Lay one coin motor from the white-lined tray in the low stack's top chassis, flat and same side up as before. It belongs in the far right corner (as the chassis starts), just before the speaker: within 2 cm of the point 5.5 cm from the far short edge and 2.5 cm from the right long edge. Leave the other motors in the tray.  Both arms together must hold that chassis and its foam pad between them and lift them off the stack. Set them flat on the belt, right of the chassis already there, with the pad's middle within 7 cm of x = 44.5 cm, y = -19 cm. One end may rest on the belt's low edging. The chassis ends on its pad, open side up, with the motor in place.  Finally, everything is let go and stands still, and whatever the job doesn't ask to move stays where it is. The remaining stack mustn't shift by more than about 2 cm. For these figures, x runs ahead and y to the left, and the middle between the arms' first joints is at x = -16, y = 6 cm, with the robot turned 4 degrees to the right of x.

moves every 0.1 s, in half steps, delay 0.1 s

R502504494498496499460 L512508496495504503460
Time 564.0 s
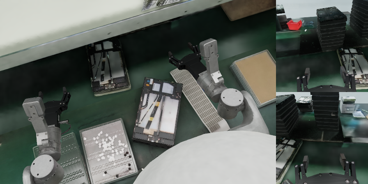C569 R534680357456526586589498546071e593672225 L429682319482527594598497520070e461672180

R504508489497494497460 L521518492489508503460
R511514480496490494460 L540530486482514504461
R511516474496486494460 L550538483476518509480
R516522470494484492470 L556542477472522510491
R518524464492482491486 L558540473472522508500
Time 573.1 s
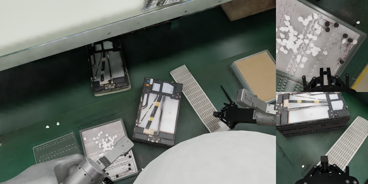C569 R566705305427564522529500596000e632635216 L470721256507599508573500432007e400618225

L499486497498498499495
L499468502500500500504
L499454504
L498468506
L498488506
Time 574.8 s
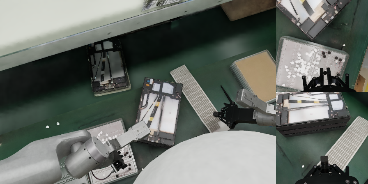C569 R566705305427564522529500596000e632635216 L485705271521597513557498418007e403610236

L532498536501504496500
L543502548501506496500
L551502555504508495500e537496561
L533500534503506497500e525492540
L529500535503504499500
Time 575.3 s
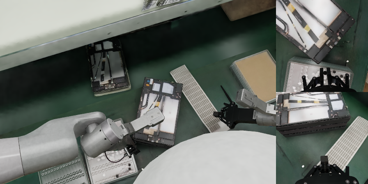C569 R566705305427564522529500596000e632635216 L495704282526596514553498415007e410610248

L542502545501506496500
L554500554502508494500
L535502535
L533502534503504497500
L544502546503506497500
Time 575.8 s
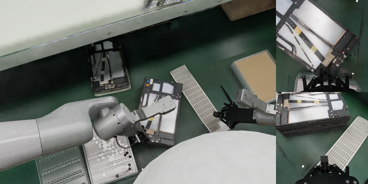C569 R566705305427564522529500596000e632635216 L505705293529595514548498412007e418610258

L552500553504508495500
L535500535501504496500
L533502534501504496500
L546502545501506496500
L552500553504508495500
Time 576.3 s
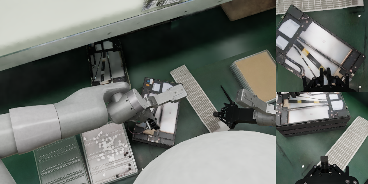C569 R566705305427564522529500596000e632635216 L514705303532594514544499410007e426611264

L535500535501504496500
L533502534501504498500
L544502544501506496500
L550500552504506495500
L533502534
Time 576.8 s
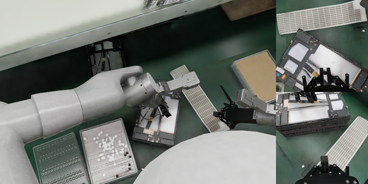C569 R566705305427564522529500596000e632635216 L526704316537592515538499408007e437612271

L529506528501504498500e527524509
L530510529501506496500e528528509
L532510525
L525508521
L520506517501502498500
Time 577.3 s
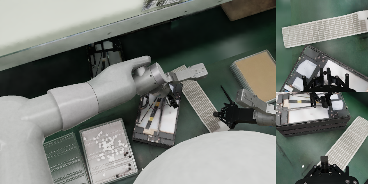C569 R566705305427564522529500596000e632635216 L532705322539591515536500407007e444615273

L510506508
L503512503e503522497
L504516501e503528497
L506516500
L504516501
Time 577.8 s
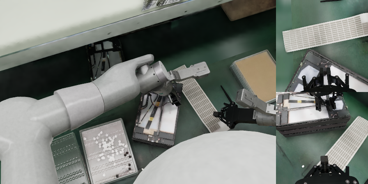C569 R566705305427564522529500596000e632635216 L534708325539591515535500406007e447619274

L506516500
L504516499
L503510499
L501506498e499514497
L501504498e499514497
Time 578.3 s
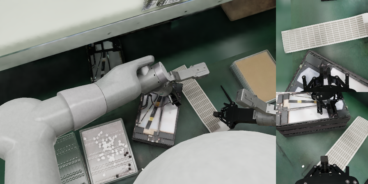C569 R566705305427564522529500596000e632635216 L534710325539591515535500406007e448620274

hold
hold
hold
L498502499500500500514
L498502499500500500509
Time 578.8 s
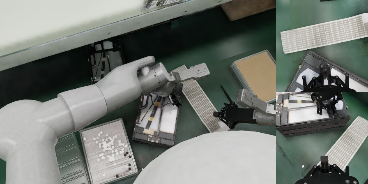C569 R566705305427564522529500596000e632635216 L535710325540591515534500406009e448622274

L500502500500500500505
hold
hold
hold
L501482498
L499464497
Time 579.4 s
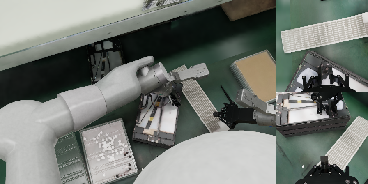C569 R566705305427564522529500596000e632635216 L534710325540591515535500406016e447621273

R493500502 L481462500513508500505
R487502502499500497500 L465470499523516499505
R478502503500498494500 L449482494527518501509
R473500506502498494500 L446488493529520501507e431494467
R466500506502498494500 L445494488529520501509e432498463
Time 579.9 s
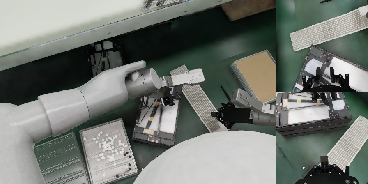C569 R563706305429566522529500596000e633636218 L525703325542587527521520404026e435616269

R462502506503498492500 L450494486528520499506
R453502508503496491500 L447498487528520499507
R449502506503496491500 L444498490529518501505
R449500508503496491500 L445500488529518501505
R449500508504498489500 L447500489530520499500
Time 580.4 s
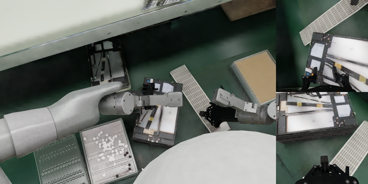C569 R553708306434572522528497596000e633639222 L514702322548578540506543410035e422614260

R453498510505498491500 L445504488527520501500
R460496508504496495500 L451504488523516501500
R475498506 L466502493516510501500e475504468
R481496506503498497500 L473502493513508500500e480506472
R484498505502500494500 L479502493511510497500
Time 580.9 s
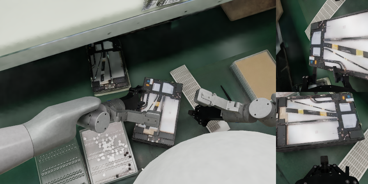C569 R544708307438576522526493596000e633643229 L502702321555568549492563422037e412613251

R484498505 L479504493511508499500
R488498504 L480504498510504501500
R492498504 L484504497506504500500
R492500504501498496500 L487504496507506498500
R490500505 L484504497509504499500
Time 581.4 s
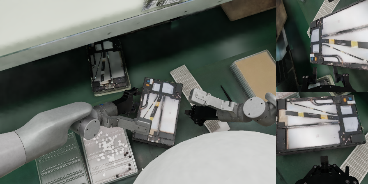C569 R542709307440577522526493596000e632644232 L498702320559563551488570429037e410613247

R487496506 L482504496506504500500
R491498503 L489502496
R495498503 L494502500
hold
hold
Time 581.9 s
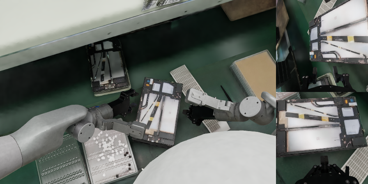C569 R540709308440577522525492596000e632645233 L496703319560561552486571431037e409614246

hold
R497510503 L499514504
R497524503 L498528506
R497534503 L504538501
R497538503 L507540498
R492526504 L512530496
R488514504 L515518494e504520501
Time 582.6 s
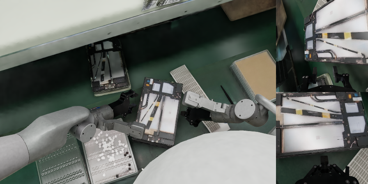C569 R539715308441577522525492596000e631647234 L496710320560561552487572432037e411617247

R488504504 L514504496e501514498
R491498503 L512496496
R491496503 L512494496
R489494503 L515492494
R489492501 L515492494
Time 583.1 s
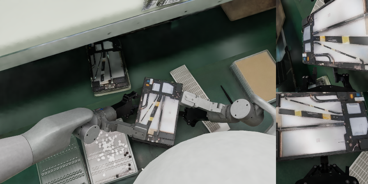C569 R537717309441578522525492596000e630649236 L498711320559562553486572432037e411619248

R491490501 L515490492
R491482501 L515482492
R491474501 L515474494
R490468499 L515468494
R491468497 L516468495
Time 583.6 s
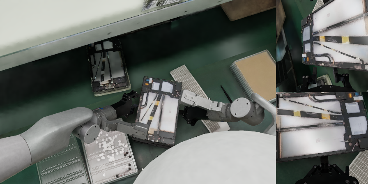C569 R537714309442578522526492596000e630649236 L498708320558562553486571431037e411618247

R492478497 L516478495
R492488497 L517486493
R491492495 L515490492
R491492495 L515492492
R492492497 L517492493
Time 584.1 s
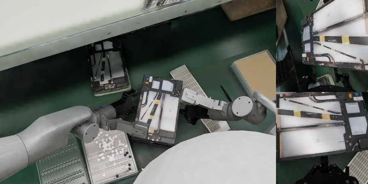C569 R537712309442578523526491596000e630649237 L498706320558562553486571431037e410617247

R492494497 L517492493
R492494497 L517492493
R492494497 L517492493
R492494497 L517492493
R492494497 L515492492
R492494497 L515492492
R492494497 L515492492
R492494497 L515494492
R492494497 L515494492
R492492512502500501500 L514492503501500498500
R492490525 L513490513501496498500
R491486547501502503500 L511490529501492498500
R488486561501504504500 L508490539501490496500
R487486571501504503500 L508492545501490496500
R487486571501504503500 L508494547501488498500
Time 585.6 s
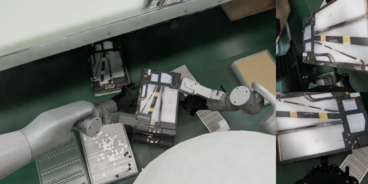C569 R537711320444579524529492595000e627653244 L497705329553561558493572431037e412618249

R486486573 L508494547501488498500
R484488573503504505500 L508496545499488497500
R484488573503504505500 L508496547499488497500
R483490570501504504500 L510496547501488498500e520524515
R483490570 L510496547501488498500e520526515
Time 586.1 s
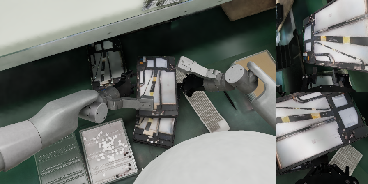C569 R537711339445579527534491594000e622657257 L495704342544562565502572430037e417620254

R483488570501504503500 L510498547501488498500
R481488570 L509496549501488498500
R479490569501502504500 L509496549501486498500
R479488569501504504500 L509496549501486498500
R479488569 L511494548501488496500
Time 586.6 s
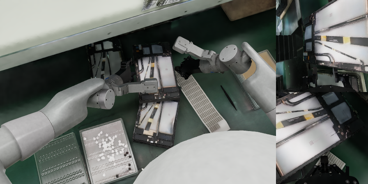C569 R536711357446579530539491592000e614659269 L494705355535562570512572431037e423625258

R480490567501502504500 L511494550501488496500
R477488568503504505500 L511496550501488498500
R475488568 L511496550501486498500
R475490568501502504500 L511496550501486498500
R475488568501502503500 L513494551501488498500
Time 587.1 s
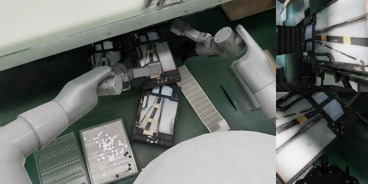C569 R535711375448579533543491590000e605658281 L493705368526562574521572433037e431628264

R474488565501502504500 L510494552501488498500
R474494565501502504500 L511500550501486498500e549526516
R474500565501504504500 L511508548501486498500e554528516
R474518553501504504500 L512530540501490498500
R475534544501504504500 L514544534501492498500
